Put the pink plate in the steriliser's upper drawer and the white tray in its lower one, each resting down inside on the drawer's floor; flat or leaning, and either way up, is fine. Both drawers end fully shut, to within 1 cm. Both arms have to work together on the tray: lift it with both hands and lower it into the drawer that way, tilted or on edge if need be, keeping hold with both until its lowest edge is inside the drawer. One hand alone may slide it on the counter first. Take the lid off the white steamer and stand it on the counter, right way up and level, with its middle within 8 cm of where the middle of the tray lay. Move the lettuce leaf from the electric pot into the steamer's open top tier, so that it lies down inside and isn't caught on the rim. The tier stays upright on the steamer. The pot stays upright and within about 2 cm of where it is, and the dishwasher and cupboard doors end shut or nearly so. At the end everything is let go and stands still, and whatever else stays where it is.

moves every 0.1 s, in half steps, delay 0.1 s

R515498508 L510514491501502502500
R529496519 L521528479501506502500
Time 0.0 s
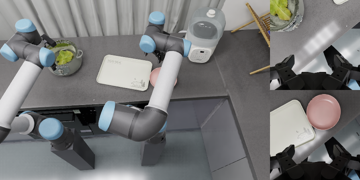C560 R526730434500600501580500439085 L377731420500600499579499439085

R568492540 L548566452500512506500
R604488561500502500500 L574600426498520509500
R640486575 L596632402500526513500
R665484584500504500500 L610654387500530515500
R683488580 L617668381503532518500
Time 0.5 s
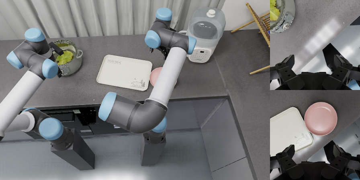C560 R539729442500600501579500439085 L387743411496600500574502432085

R696490574500504500500 L618678379505534517500
R703494564 L618684379510534518500
R709498554498504501500 L617688381514536519500
R711502541 L616692386518536520500
R712506530498504501500 L616694392523538520500
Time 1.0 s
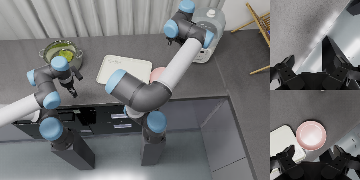C560 R569727452500600501578500437085 L406769393487599505560512421085

R714510517 L615698403532538522500
R715514506500504500500 L615700411536538523500
R713518494 L612698429544538522500
R710520484500504500500 L609696444551536522500
R690520478 L598686466559534522500
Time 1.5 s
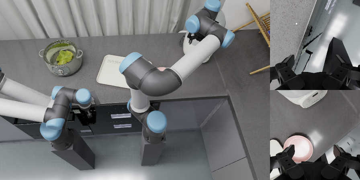C560 R600729454501600500577500436085 L424798380479594525541532415085

R668520476500504500500 L592676485563530521500
R632516479 L583662504567528520500
R599514483 L575650521568526519500
R563510487 L574642536572524518500
R538508493 L571636548576522517500
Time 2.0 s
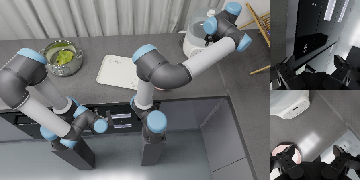C560 R621731451501600501576500435085 L439823379476578558525562426085

R520504496 L575636555582522517500
R510504497 L579636560589522517500
R506502498 L584638558593522518500
R504502499 L588638557597522517500
R504502499 L587634547595522517500
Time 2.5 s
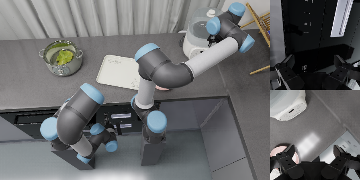C560 R623731451501600501576500435085 L450841386477547585513588454085

R502504499 L587628539593522518500
R502504499 L581616528587520518500
L575606519582518515500
L569594513573518513500
L563584508569516513500
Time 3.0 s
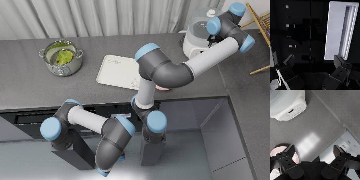C560 R624731451501600501576500435085 L464860391485497599502600503085

L556570504558514512500
L547560503549512510500
L535544500538508509500
L525532501527506506500
L515520502518504505500
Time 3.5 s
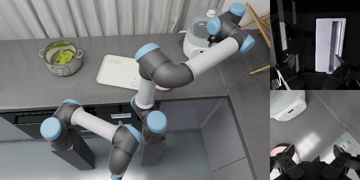C560 R624731451501600501576500435085 L471869391492472596499596528085

L507512502511502503500
L501506502507502502500
hold
L496500501
L496500501
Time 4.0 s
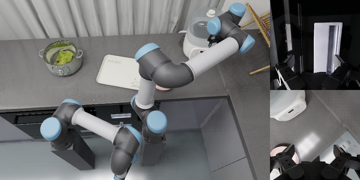C560 R624731451501600501576500435085 L473871391493466594499594534085

L496498501
L496498501
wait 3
L495496512
L492494523
L492490536
L492486544
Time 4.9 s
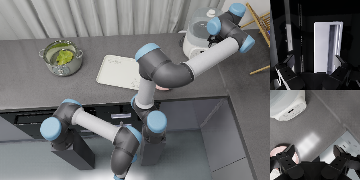C560 R624731451501600500576500435085 L472871393494466594498594534085

L494484548
L496482549
L497482547
L499482544
L501484537
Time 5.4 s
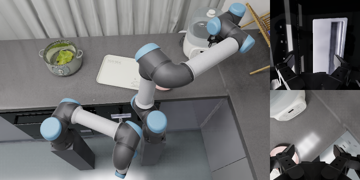C560 R624731451501600500576500435085 L471869400494465594497594535085

L502484533
L504486526
L503486522
L505486515
L505486509
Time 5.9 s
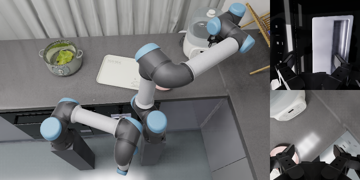C560 R624732451501600500576500435085 L471867404494465594497594535085

L504486505
L505488503
L505490494
L505492488
L507494469
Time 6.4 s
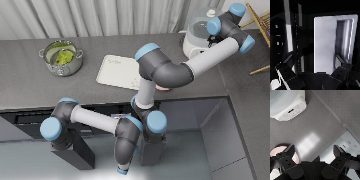C560 R624732451501600500576500435085 L471866405494465594497594535085

L508496452
L510496428
L510496409
L513496392
L513496377
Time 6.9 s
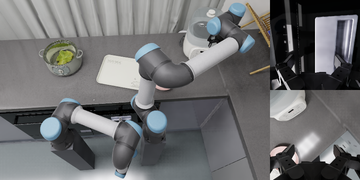C560 R624732451501600500576500435085 L471866396494465594497594535085

L513496371
L514496366
L513496371
L513496377
L511496392
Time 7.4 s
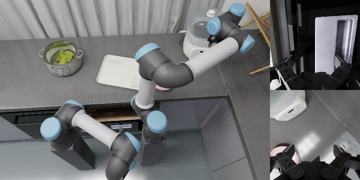C560 R624732451501600500576500435085 L472866379494465593497594535085

L511496407
L509496426
L509496441
L508496458
L507496469
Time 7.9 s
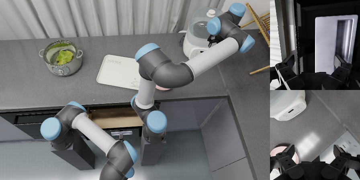C560 R624732451501600500576500435085 L473866367494465593497594535085

L506502479
L506506486
L506508486
L506510484
L505514469
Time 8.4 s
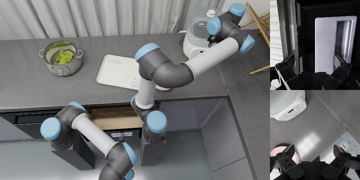C560 R624731451501600500576500435085 L474866364494465594498594535085

L506516457
L505522442
L506524431
L506524436
L505522442
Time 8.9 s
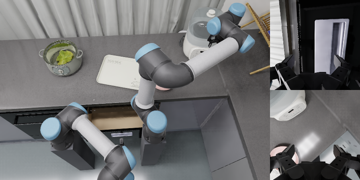C560 R624731451501600500576500435085 L475869357494465594498594535085

L504516459
L503510474
L502506485
L502502491
L501502496
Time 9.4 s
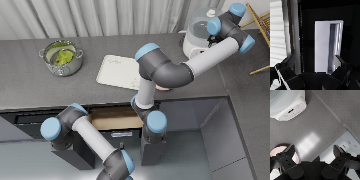C560 R624731451501600500576500435085 L475871352494465594498594535085

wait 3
L502492499492500500500
L501482502484500501500
L501456510463498501495
L502432514443498498495
L502406520424498498490
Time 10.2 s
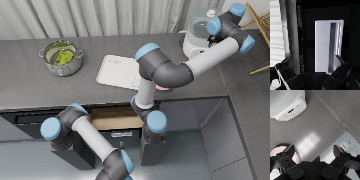C560 R624731451501600500576500435085 L475869352493471596497596529085

L501388525411500496490
L499370532402500494489
L499358538395500492490
L495346545392500489489
L491338553390500487490
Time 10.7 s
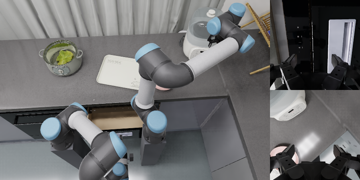C560 R624731451501600500576500435085 L474853356491516598499599484073

L488328564390500483489
L485320574392498480490
L487316589392496476489
L489312602394494474490
L500316619397492471489
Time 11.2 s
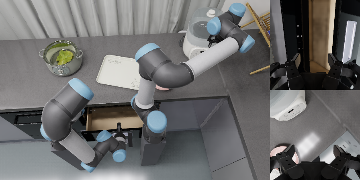C560 R624731451501600500576500435085 L473827365492567574506574433060

L511318634398490468490
L531332651405488468489
L548342667411486468490
L573362679420484470491
L589380690427482472492
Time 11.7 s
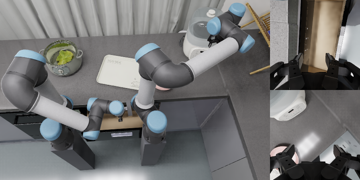C560 R624731451501600500576500435085 L476803385499596529519529406048

L608402697436480474492
L618424703441480478493
L626444704446480481493
L633458704451480483493
L639472703454480487493
